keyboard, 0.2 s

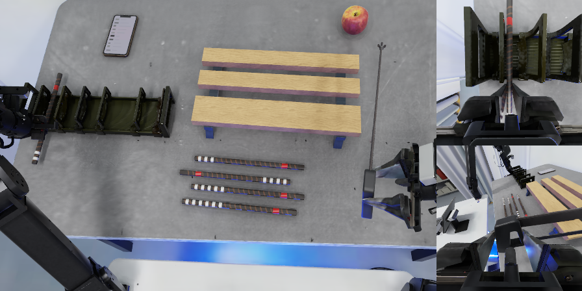R 228 700 217, -85 51 13, 28 22 94, 56. L -536 826 433, 3 95 30, 100 -1 -8, 12. Camera 863, -8 91 41, 100 9 0

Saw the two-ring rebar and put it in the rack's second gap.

R> x40 L> x12
